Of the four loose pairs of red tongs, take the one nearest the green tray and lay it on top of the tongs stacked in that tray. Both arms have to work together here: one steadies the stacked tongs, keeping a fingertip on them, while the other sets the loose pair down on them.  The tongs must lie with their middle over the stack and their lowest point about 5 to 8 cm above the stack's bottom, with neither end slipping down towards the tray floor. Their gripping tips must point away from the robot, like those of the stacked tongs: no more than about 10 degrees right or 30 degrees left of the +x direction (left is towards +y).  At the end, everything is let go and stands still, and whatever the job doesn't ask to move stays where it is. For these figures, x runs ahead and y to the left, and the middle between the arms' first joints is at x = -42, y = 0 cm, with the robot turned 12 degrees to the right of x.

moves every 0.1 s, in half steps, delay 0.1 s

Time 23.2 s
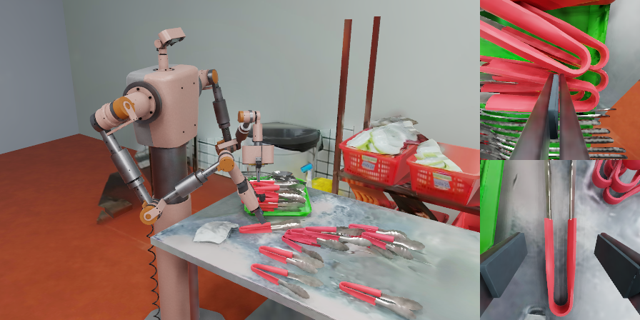C520 R522710653547588503507500400064e419686632 L521704735501596474400501497000e493684812

R513528501e504498477
R512528498
R510522498
R507516502
R505514502
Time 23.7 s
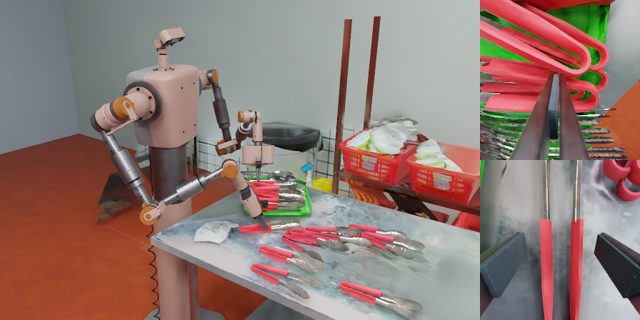C520 R524716653547588503507500400064e418686629 L521704735501596474400501497000e493684812

R506512500e505498485
R506512500e506496481
R508512499
R506512500
R502506499501500502460
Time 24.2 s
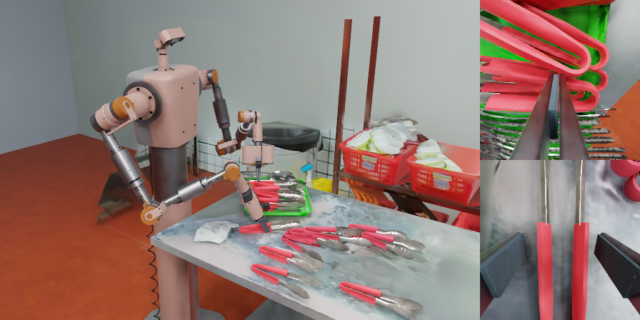C520 R526719653547588503508500400064e419686627 L521704735501596474400501497000e493684812

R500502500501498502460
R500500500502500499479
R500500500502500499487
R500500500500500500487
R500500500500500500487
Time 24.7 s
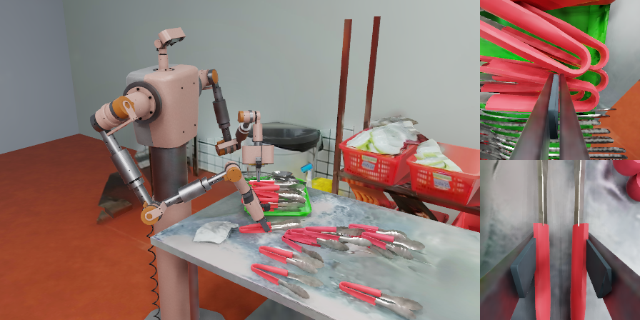C520 R526720653547588504508500400037e419686627 L521704735501596474400501497000e493684812

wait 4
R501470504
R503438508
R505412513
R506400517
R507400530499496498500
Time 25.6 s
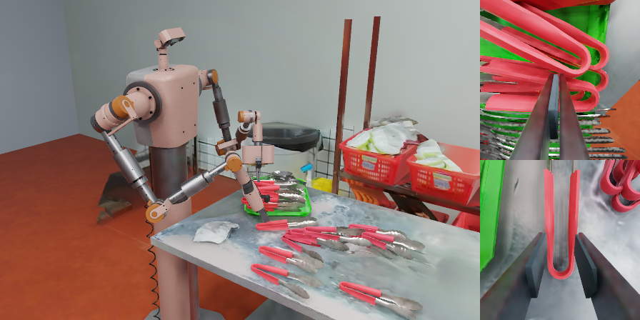C520 R526708655546589504508501400024e425683628 L521704735501596474400501497000e493684812

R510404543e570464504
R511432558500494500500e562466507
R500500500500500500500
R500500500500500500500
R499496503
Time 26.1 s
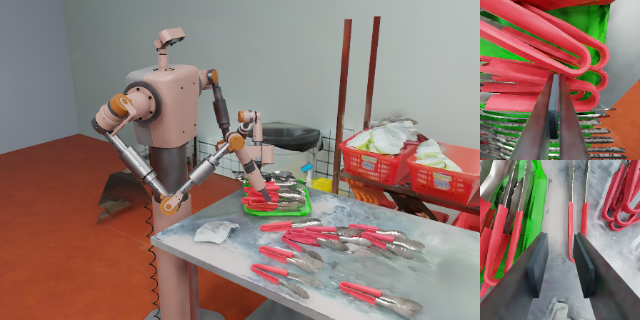C520 R527694662546589505510501401023e436678629 L521704735501596474400501497000e493684812

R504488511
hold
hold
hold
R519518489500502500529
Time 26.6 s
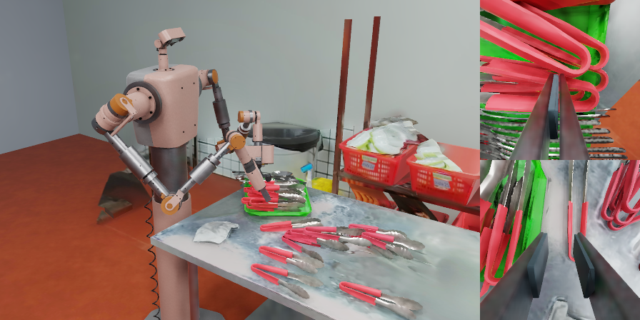C520 R527692663546588506511501401023e437678629 L521704735501596474400501497000e493684812

R533534479499504498529
R527530481500504500511
R522524483e505494475
R522524485499502498500e506494470
R522520483
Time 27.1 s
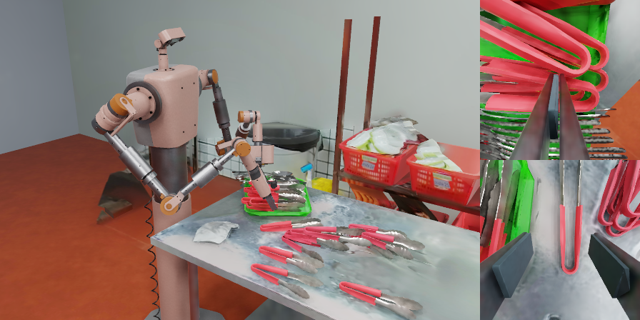C520 R533699659547588504508501400052e437678626 L521704735501596474400501497000e493684812

R515516488
R512514491
R511512494
R511510494500502500500
R511508494e508492482
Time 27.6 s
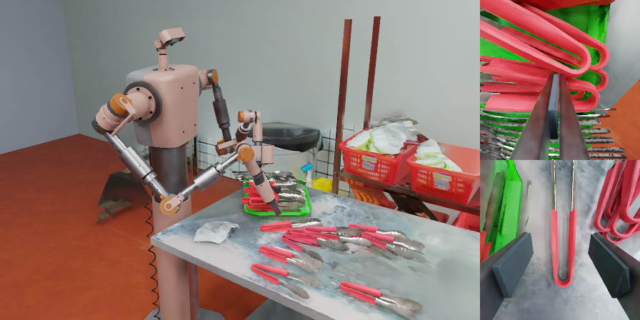C520 R537702656547588504507500400052e437677624 L521704735501596474400501497000e493684812

R509508495e508492480
R508508493
R505506496
hold
hold
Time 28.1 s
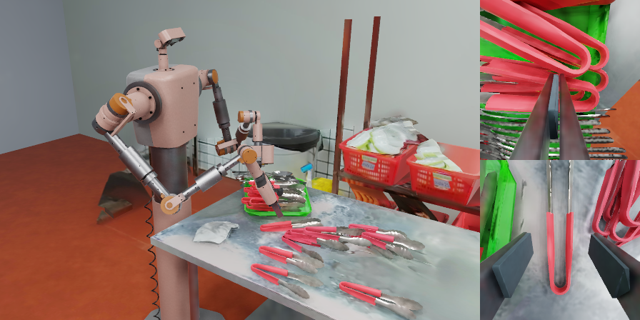C520 R539704655547588503506500400052e438676621 L521704735501596474400501497000e493684812

hold
R514524503
R527544505
R524544502
R518536502
R515530501
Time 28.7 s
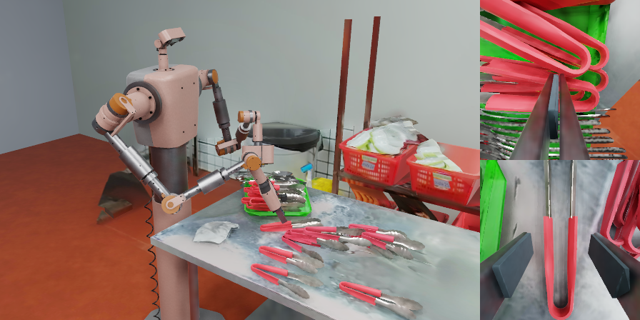C520 R543711656547588504506501400052e438676622 L521704735501596474400501497000e493684812

R511528502
R509522501e507494489
R507516502e508494486
R508512499
R506512500
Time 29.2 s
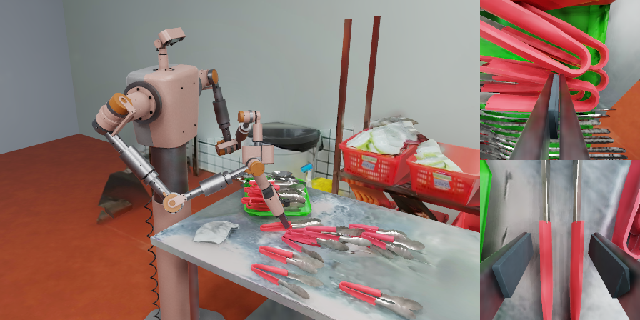C520 R546717656547588503507500400052e439676621 L521704735501596474400501497000e493684812

R506512500
R506512500
R506512500
R503506501498500501471
R501502502498500501471e505496492
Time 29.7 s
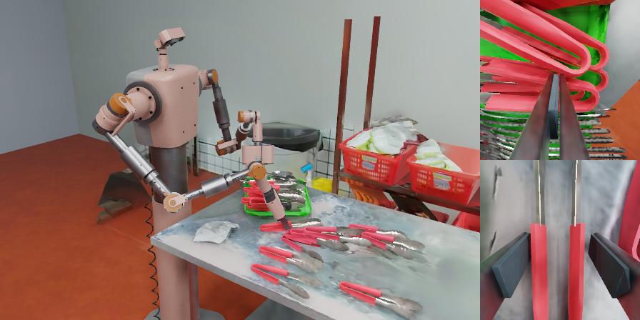C520 R547720655547588503506500400052e439675622 L521704735501596474400501497000e493684812

R501500502500500500487e503496490
R500498500500500500487
R499498498500500500487
R500500500
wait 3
R500468500
R500436500
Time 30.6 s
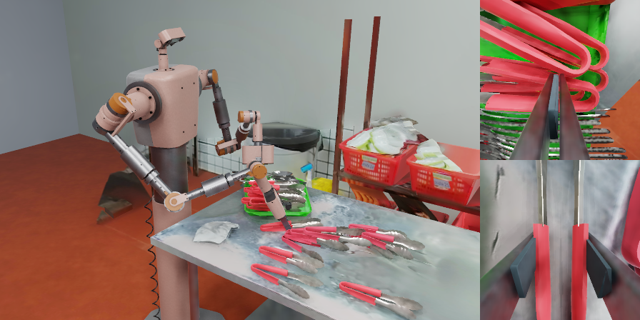C520 R547719656547588503506500400037e441674621 L521704735501596474400501497000e493684812

R501408502
R503394503
R497394520499496498490
R490400538499494498490
R485434557502494499490
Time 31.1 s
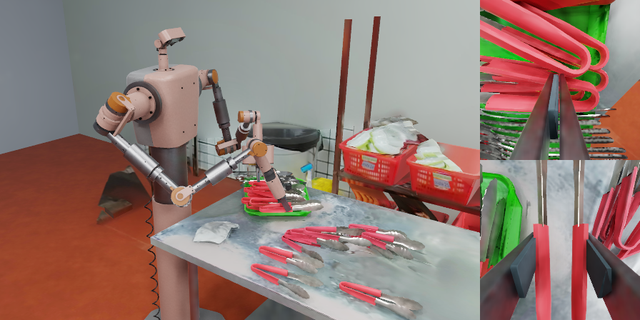C520 R546697658546589503508499400037e448669620 L521704735501596474400501497000e493684812

R482464566502494499490
R479480565e515488518
R477492566500494500490e513490517
R478504568498492501490
R478508568498494501490
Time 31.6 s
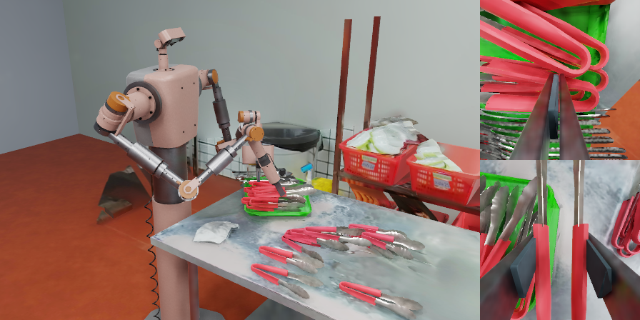C520 R541689674546589506512500401037e452666626 L521704735501596474400501497000e493684812

R476508568500494500490
R476510568501494502490
R477508564e509492518
R486504542e513488501
R490504531497496499490
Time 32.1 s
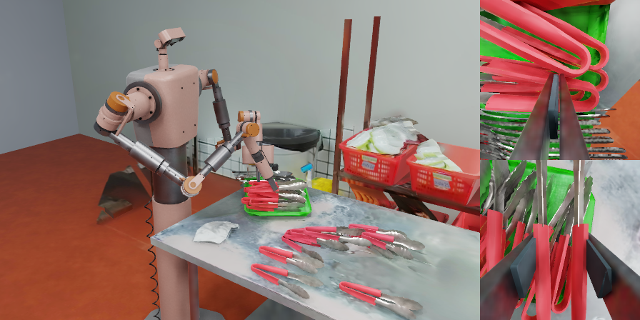C520 R535692691545589508516501401037e453666634 L521704735501596474400501497000e493684812

R490504531498496501490
R488504532
R491504527500498500490
R493504522e509492495
R495504515e513488489
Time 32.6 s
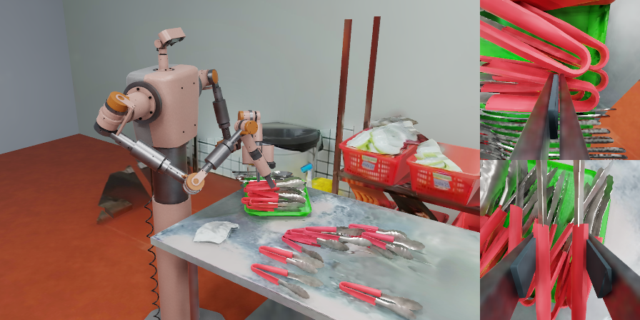C520 R533692697544589508518500402037e454665636 L521704735501596474400501497000e493684812

R496500512
R496500512500498500490
R497502514
R497502514
R497502510e507494495
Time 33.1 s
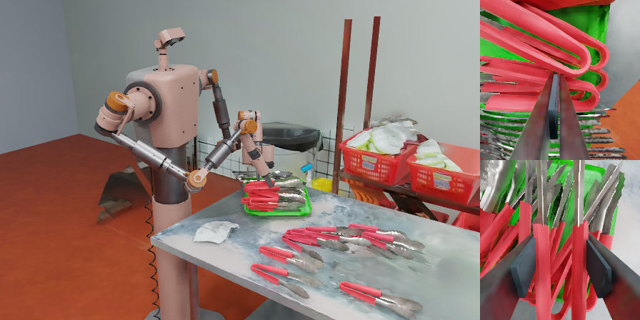C520 R532693701544589509519500402037e455663636 L521704735501596474400501497000e493684812

Re505494492
hold
hold
hold
R500504500
R498508501
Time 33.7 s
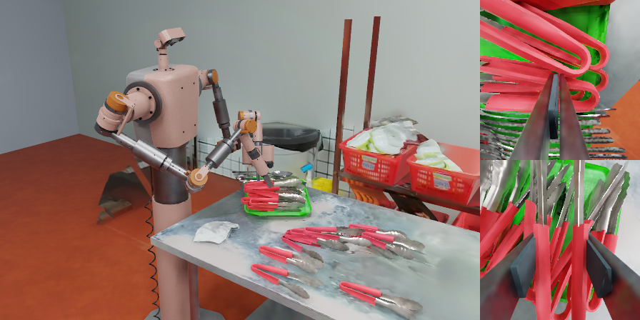C520 R532693702544589509519500402037e456663636 L521704735501596474400501497000e493684812

R496512501500498500490
R496514501
R497514499
R498514501e503498490
R500514500e503496490
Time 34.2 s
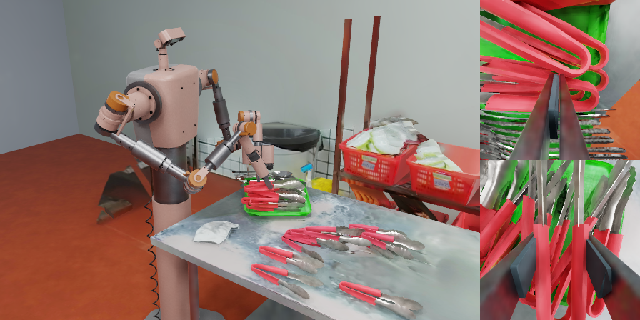C520 R531696702544589509519500402037e455664635 L521704735501596474400501497000e493684812

R500514500
R500512500
R500512500
R500514500
R500514500
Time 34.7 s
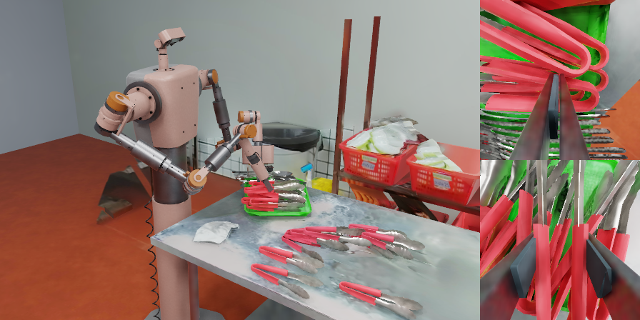C520 R532698702545589509520500402037e455664634 L521704735501596474400501497000e493684812

R500500500
R500500500
R500502500
R497500499
R497498499
hold
R499500498500500500517
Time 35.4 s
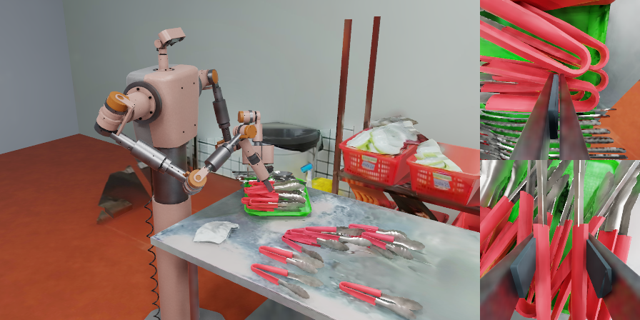C520 R532698703545589509520500402037e455664634 L521704735501596474400501497000e493684812

R499500498500500500517
R499500498500500500509
hold
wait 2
R498490501
R498478501
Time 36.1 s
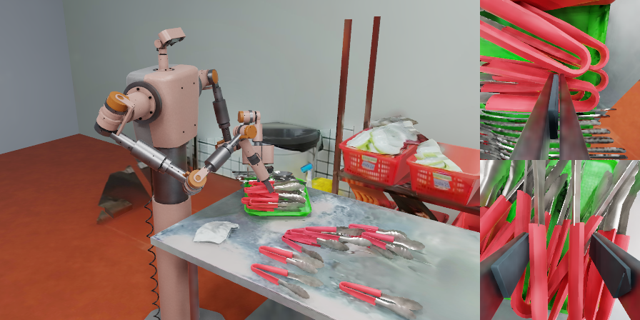C520 R532699702545589509520500402053e455664634 L521704735501596474400501497000e493684812

R500472500
R503476501
R489456500500500500525 L500478500
R477432496500500500525 L500456500
R475428496501500497507 L502442499
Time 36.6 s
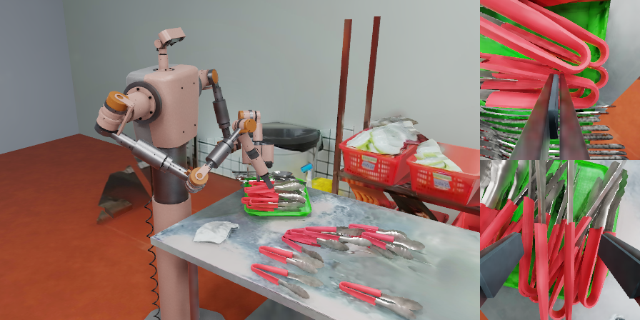C520 R530691701544589508519500402074e457662634 L521702736501597475400501497000e493683811

R475438496 L501436497
R485466499 L501460497
R496488501 L501486497
hold
hold
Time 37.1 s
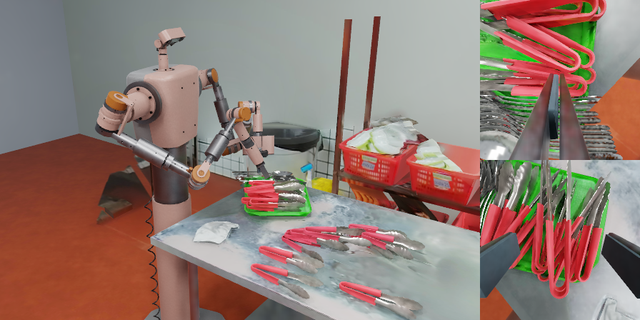C520 R526680701546589509520500402078e459659634 L521692735502597474400501498000e498681805

hold
hold
hold
hold
hold
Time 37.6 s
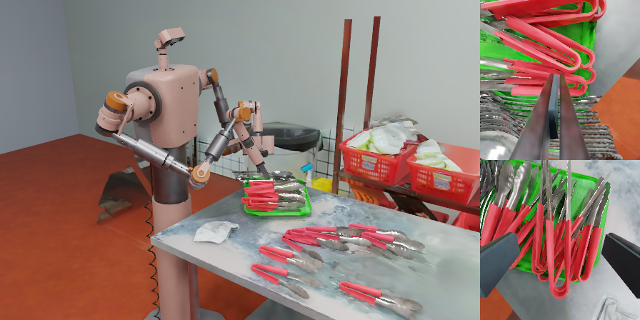C520 R526680701546589509520500402078e459659634 L521692736502597474400501498000e498681805

hold
hold
hold
hold
hold
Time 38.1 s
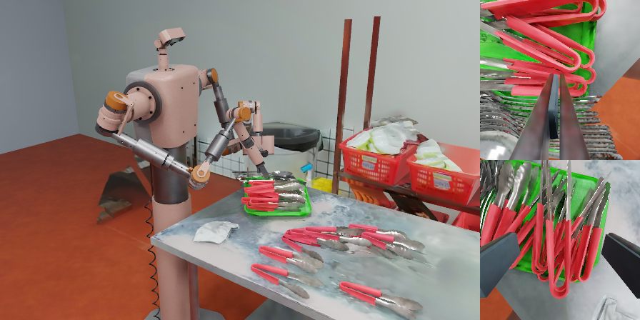C520 R526680701546589509520500402078e459659634 L521692736502597474400501498000e498681805

done
